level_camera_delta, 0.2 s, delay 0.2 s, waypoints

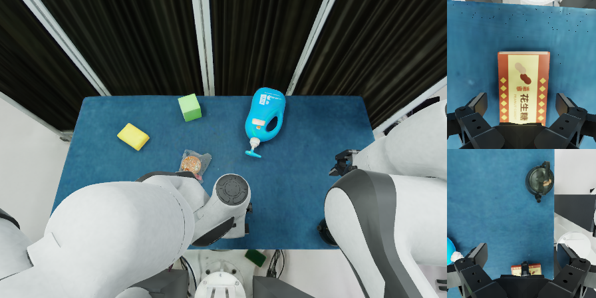R 258 534 118, -1 100 0, -6 0 -100, 85. L 21 815 114, 0 100 -1, -100 0 -6, 85. Camera 835, 0 92 39, 100 0 0

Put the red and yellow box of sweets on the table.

L499497500501498500500
